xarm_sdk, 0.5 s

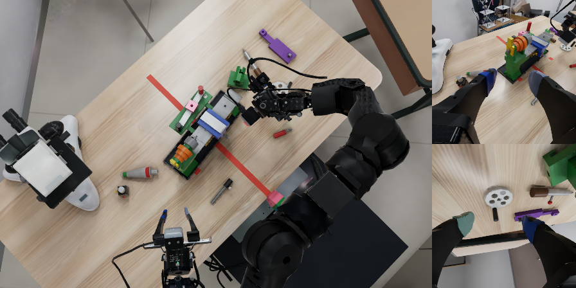R 285 -208 77, 15 -45 -88, 98 -2 18, 67. L 215 238 218, 75 -61 -26, -63 -78 0, 44. Camera 67 239 1402, 17 -16 -97, -69 -72 0
right.set_servo_cartesian([285.2, -207.9, 77.4, 168.5, 26.1, 84.0])
right.set_gripper_position(566)
left.set_servo_cartesian([215.5, 238.2, 218.3, 179.4, -75.2, -38.2])
left.set_gripper_position(373)

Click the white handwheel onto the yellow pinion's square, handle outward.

right.set_servo_cartesian([292.1, -219.9, 70.5, 174.2, 34.6, 90.0])
right.set_gripper_position(560)
left.set_servo_cartesian([215.7, 238.2, 218.5, 179.8, -75.2, -38.6])
left.set_gripper_position(374)
